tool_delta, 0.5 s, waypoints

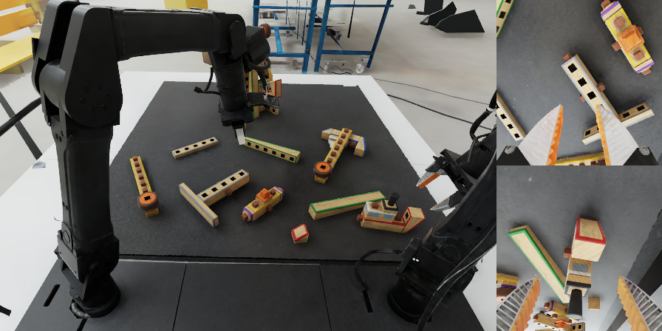R 417 435 420, -39 92 7, 0 8 -100, 64. L -16 354 537, 13 98 15, 12 13 -98, 27. Camera 557, 0 64 77, 100 -1 0

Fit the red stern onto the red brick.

R511508561501486524499 L555554535494495497499
